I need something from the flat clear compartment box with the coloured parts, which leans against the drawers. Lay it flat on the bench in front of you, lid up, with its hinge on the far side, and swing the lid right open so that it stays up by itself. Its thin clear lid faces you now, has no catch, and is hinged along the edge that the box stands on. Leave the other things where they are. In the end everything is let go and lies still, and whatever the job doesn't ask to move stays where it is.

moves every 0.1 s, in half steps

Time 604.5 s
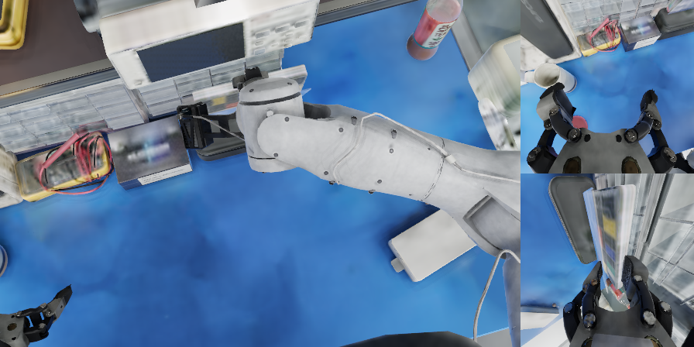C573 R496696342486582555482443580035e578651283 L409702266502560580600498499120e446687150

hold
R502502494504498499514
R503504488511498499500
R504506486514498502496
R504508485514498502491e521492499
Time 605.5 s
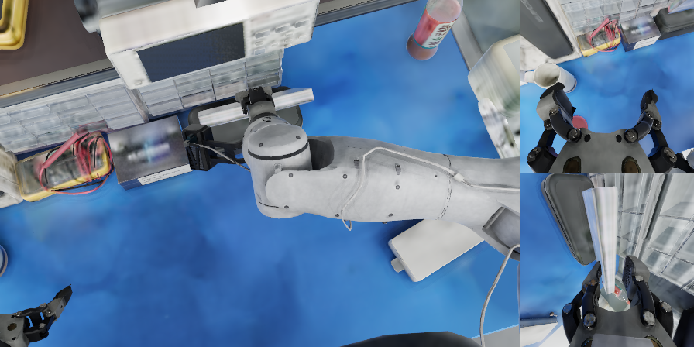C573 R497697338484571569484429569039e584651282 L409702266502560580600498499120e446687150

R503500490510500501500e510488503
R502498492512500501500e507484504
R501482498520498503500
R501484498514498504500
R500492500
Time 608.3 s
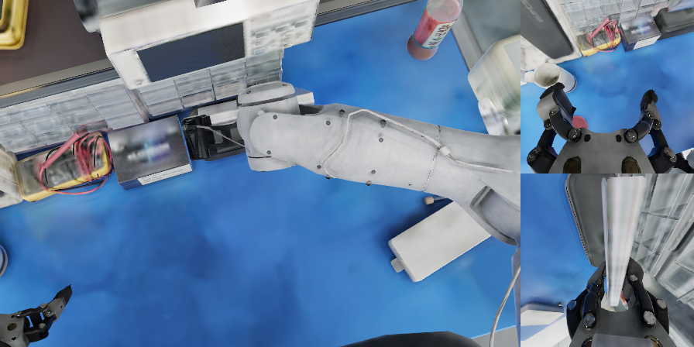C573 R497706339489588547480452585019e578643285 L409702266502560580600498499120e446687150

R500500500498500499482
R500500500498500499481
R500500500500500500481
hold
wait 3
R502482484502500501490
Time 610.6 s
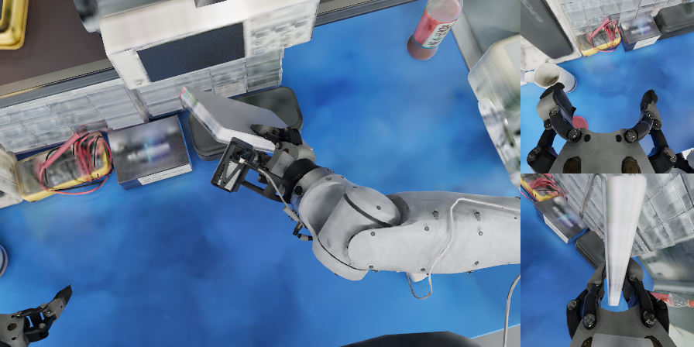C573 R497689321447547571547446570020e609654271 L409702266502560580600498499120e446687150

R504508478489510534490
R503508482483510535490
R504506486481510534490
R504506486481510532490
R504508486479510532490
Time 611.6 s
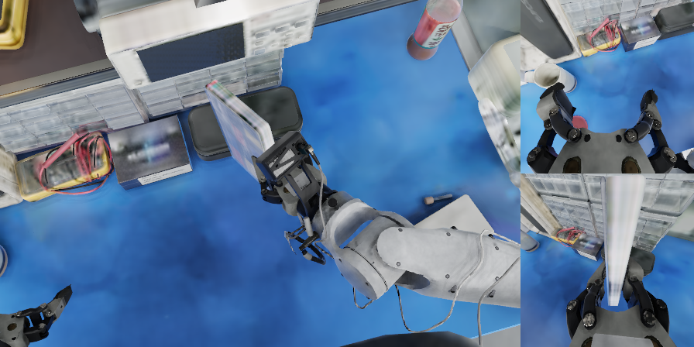C573 R498692314435533569574508567020e616670254 L409702266502560580600498499120e447687151

R502514484481510534490 L518502509505492487495
R504516485479508534490 L539504518508484475495
R505516487479510534490 L550506523512482470491
R507518487481510532490 L552506524512482470493
R504518486481510534490 L550508521510480468491
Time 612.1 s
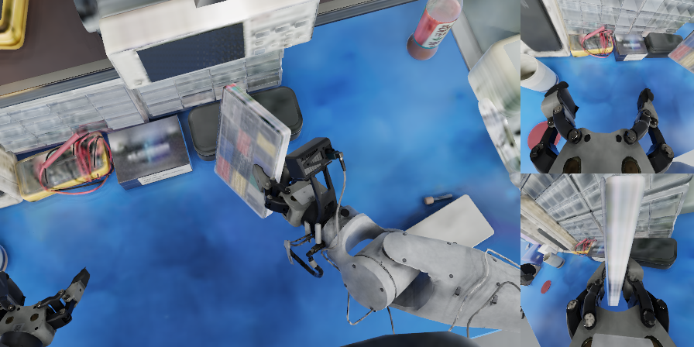C573 R498694311432525569572538558020e618676245 L417703270502553585597479510111e458689153

R505520489479510534490e494536445 L552506522512480468494
R505520489479510532490e492534444 L550506521512482470491
R507522489479512534490 L550508521510482470494
R507522489479512534490 L548508521510482468491
R507522489479510532490 L551510519512482468494e530482481
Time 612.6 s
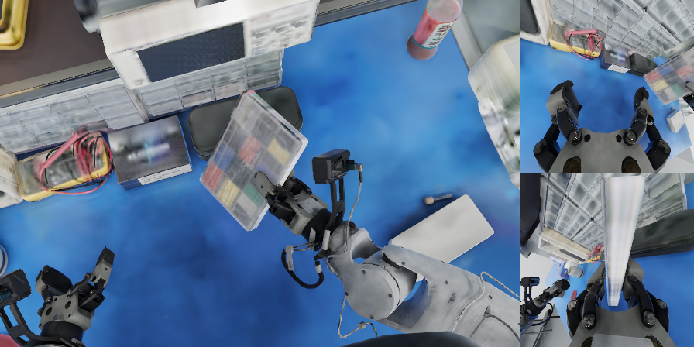C573 R499698308432515571559570541020e615684232 L430704276500542591583449524097e476686155

R507522489481510532490 L547512516512480468491e516480471
R506522491481512532490 L550518513508484469493
R509532490478518527490 L548516513508482469490
R509538488476526521490 L545514512510480468494e527480484
R508542486475528518490e458534438 L547520508507484467491e508484477
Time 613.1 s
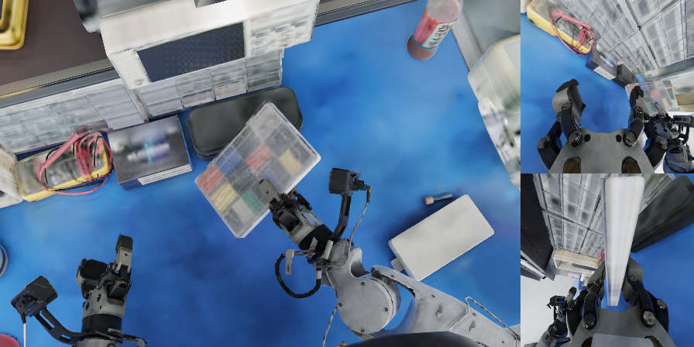C573 R501704306440513579544587519020e610689222 L440707280494533594560426530083e483682151

R508542486477528519490 L555526504502490469493
R511546488477528519490 L557528502494492467489
R506532491484516512490e474514466 L537520499493496478492e487498486
R506530493484516512490 L537520499493500480495e470506482
R509538496481524516490 L549532494488502474492
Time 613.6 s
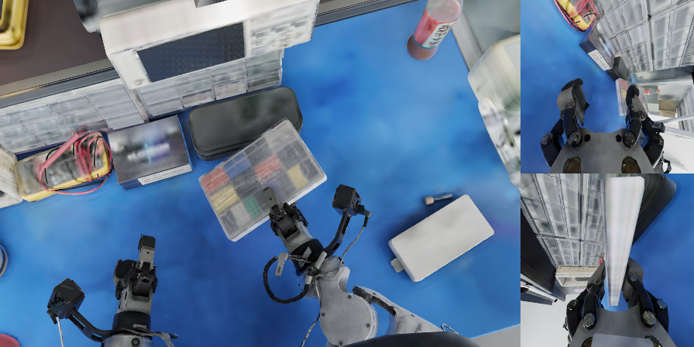C573 R503712305455519587533594497020e601695211 L451713280497539592540416537070e482680148

R508548492477528519490 L558538490484500465493
R508546492477526517490 L549538486486498465488e487498488
R508538494482522514490 L539532485491498473492e470502482
R505532495485518511490 L533530486490502481495
R503520495492510506490 L520518493495500488500
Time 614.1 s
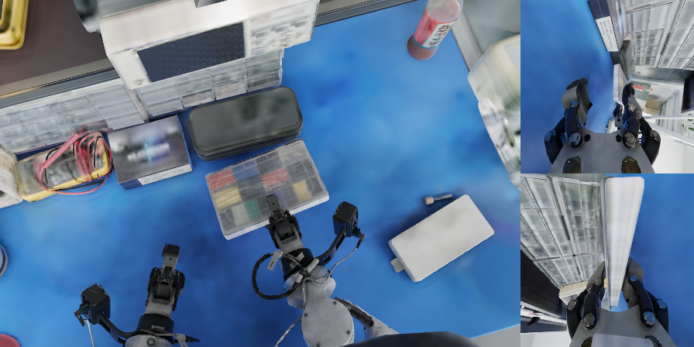C573 R504721304469528591519595477020e591697204 L461720277507547588519413545058e481680147

R503516495492508506490 L516514496496500491493e472506489
R505518497492508506490 L516514494495500488493e464506487
R505518497492508506490 L518514494494502490495
R505514497495508505490 L515510498496500493500
R505512497495508505490 L511508497498500493500e483504495
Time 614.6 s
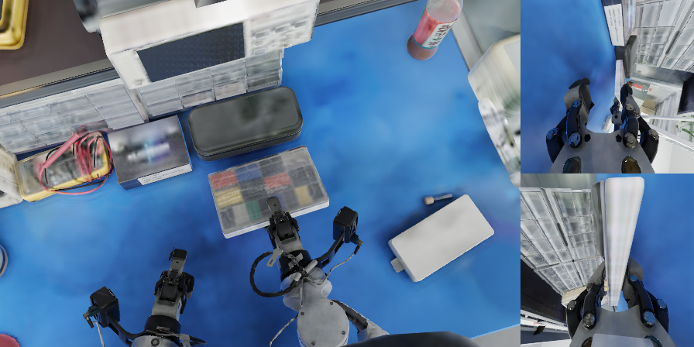C573 R505724304473532591513595471020e588698201 L464723276511550586511413548051e477680145

R503512497495506503490 L511508497498500493500e475504492
R503512497495506503490 L509510496497500495500
R503512495495506503490 L513508497498500493500
R503510497495504503490 L509506498498500493500
R503508497 L507504498e488502497
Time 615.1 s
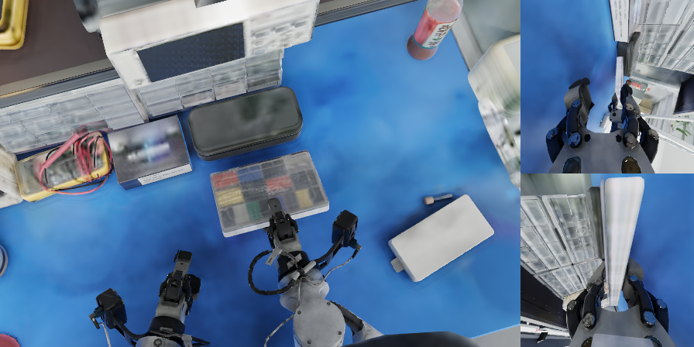C573 R505726303476534591510594467020e585698200 L466725275513550585507414550051e475680144

R502504499 Le486502496
R501504496
R501504496
R501504496
hold
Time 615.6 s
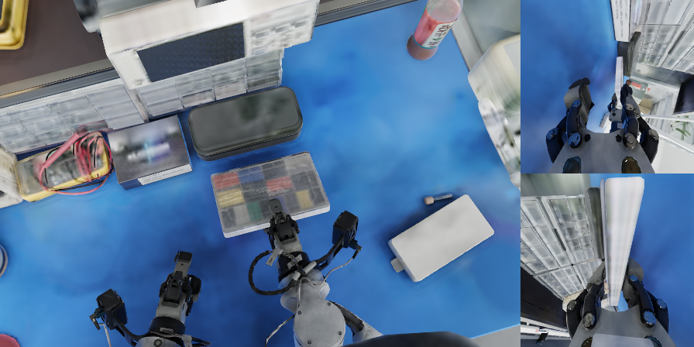C573 R506726303476534591510594467020e585698200 L467725275513551585507414550051e473681144

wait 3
R500504500
R500510500
R500512500
R500508500
R499508502
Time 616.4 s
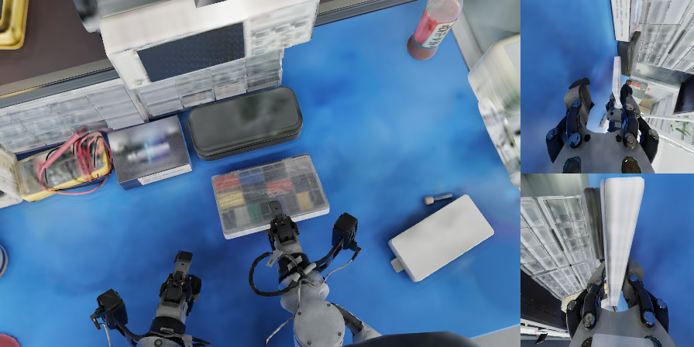C573 R506729303476535591510594467020e585698200 L467725275513551585507414550051e473681144

R499508502
R499508502
R499506502
R499508502
R499506504
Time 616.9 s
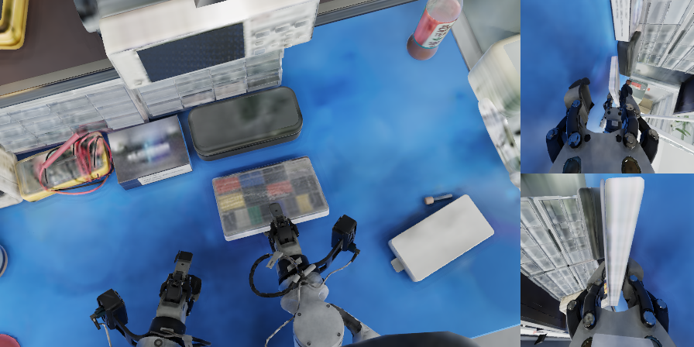C573 R506731302476535591510594466020e585698200 L467725275513551585507414550051e473681144

R499506504
R499506504
R498504506
R498504506
R498508506
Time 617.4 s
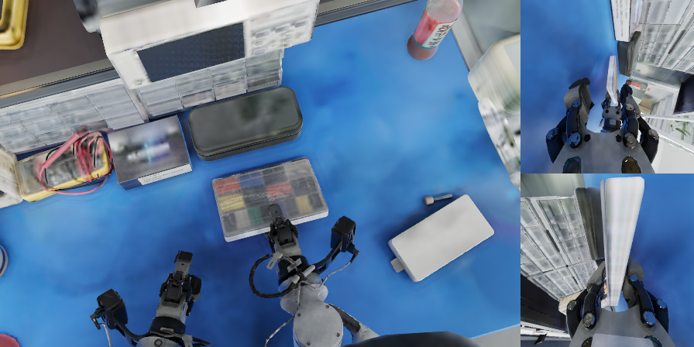C573 R506733302476535591509594467020e585698200 L467725275513551585507414550051e473681144

R499510504
R500500500
R500500500
hold
hold
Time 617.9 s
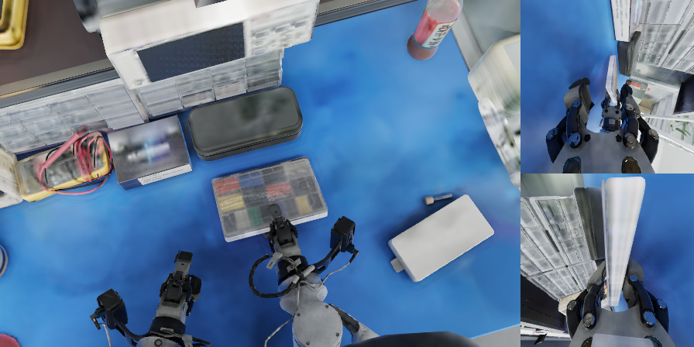C573 R506734302476535591509594467020e585698200 L467725275513551585507414550051e473681144

hold
R500500500500500500517
R500500500500500500517
R500500500500500500515
hold
hold
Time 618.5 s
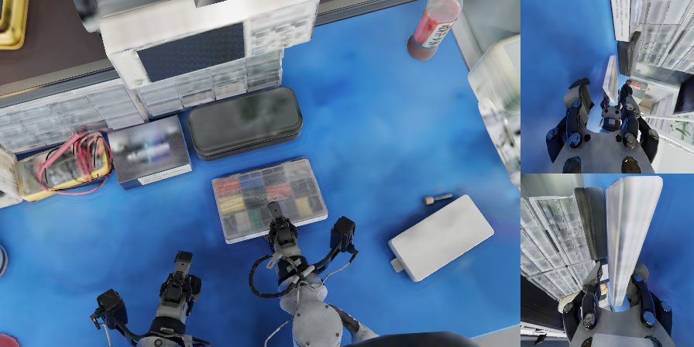C573 R506734302476535591509594467036e585698200 L467725275513551585507414550051e473681144

hold
hold
R498500506490500497515
R497498510479500494515
R498486516478502496510
R498488514488502499500
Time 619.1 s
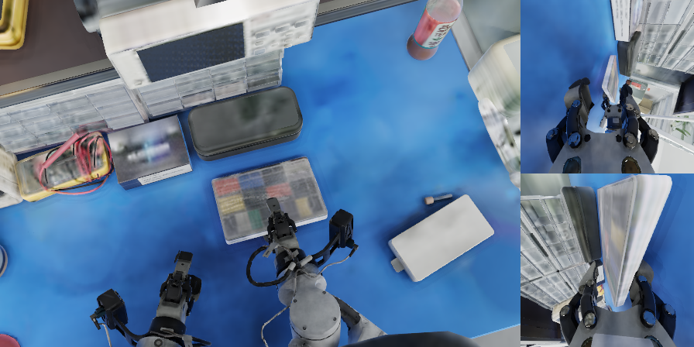C573 R505735303477547585513588455051e583699201 L467725275513551585507414550051e473681144

R497498510
R498506506
R499510504
R499506504
R499506502
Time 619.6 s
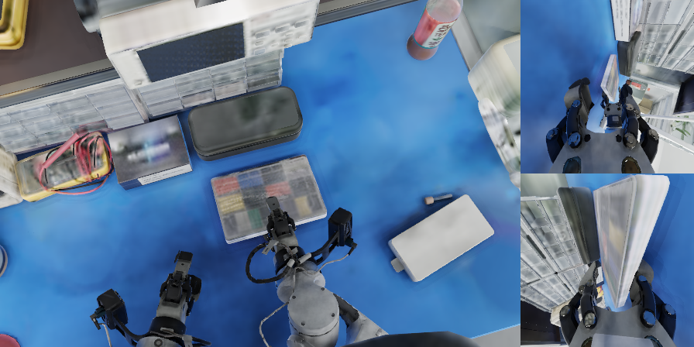C573 R505736304478548585513588454051e582699201 L467725275513551585507414550051e473681144

R499508504
R499506504
R499506504
R499506504
R499506502
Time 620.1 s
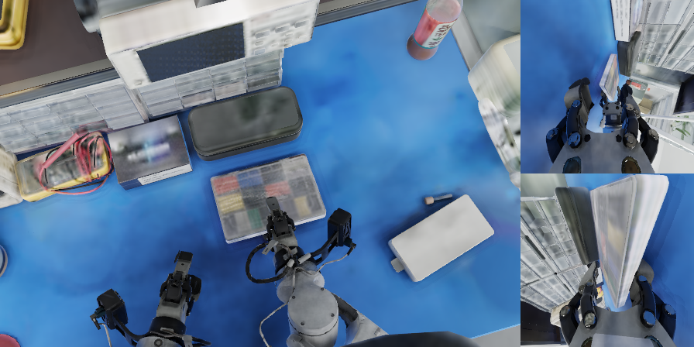C573 R505738304478548585513588454051e582699202 L467725275513551585507414550051e473681144

R500500500
hold
hold
hold
R502496492
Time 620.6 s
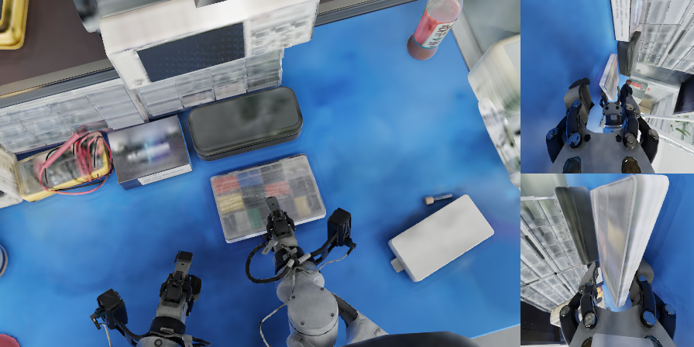C573 R505738304478548585513588454051e582699201 L467725275513551585507414550051e473681144

R504490486
R507490475
R508496469
R507500467500500500507
R505498472500500500507
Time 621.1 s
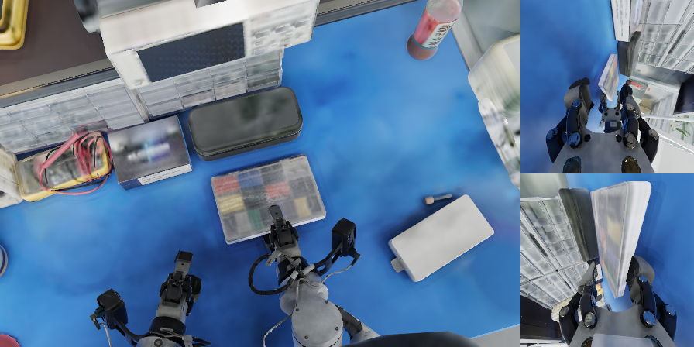C573 R506736299478548585513588454053e584698198 L467725275513551585507414550051e473681144

R504498476
R504498486
R503500488
R504500486
R504500485
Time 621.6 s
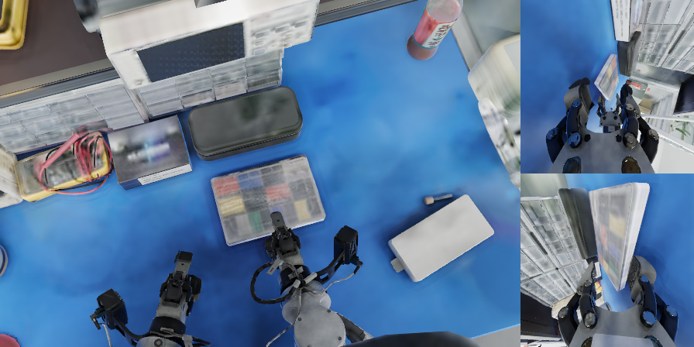C573 R507736295478548585513588454058e585697196 L467725275513551585507414550051e473681144

R504498485
R504500485
R501500488
R502502492
R501502496
